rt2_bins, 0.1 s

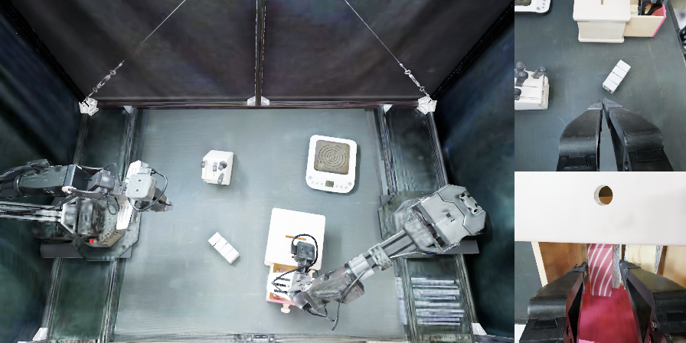R -173 -63 56, 18 20 -96, -17 -96 -24, 30. L -3 220 268, -7 -70 -71, -100 9 0, 0. Camera -214 21 1057, 35 -1 -94, -1 -100 1

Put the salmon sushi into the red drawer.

0 128 126 141 128 128 128 138 128 128 128 128 128 128 255
